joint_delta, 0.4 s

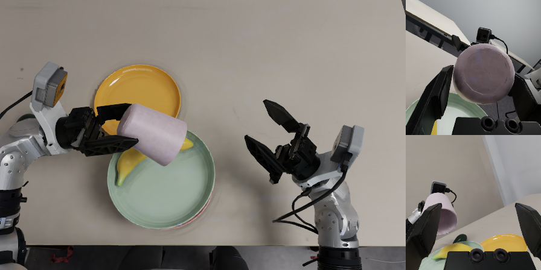R joints -5 -34 -3 -7 72 12 52, 294 -118 232, 49 74 46, 87 -38 -33, 81. L joints -27 50 -1 -3 -75 46 -60, 271 68 247, 10 -98 16, -91 -2 42, 61. Camera 89 -42 685, 37 2 -93, 6 -100 0

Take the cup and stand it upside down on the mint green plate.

R498425410669389365676501 L410663427406650524393485
